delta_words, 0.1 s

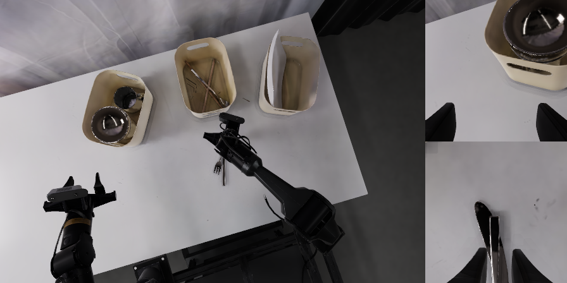R 52 867 64, 3 99 14, 95 1 -31, 18. L -354 667 -59, -28 67 69, 95 27 12, 60. Camera 918, 0 100 7, 100 0 0

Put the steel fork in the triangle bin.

R right 1 down 27 away 13 tipaway 3 ccw 3 tipright 1 close 1 L right 0 tipaway 0 open 1
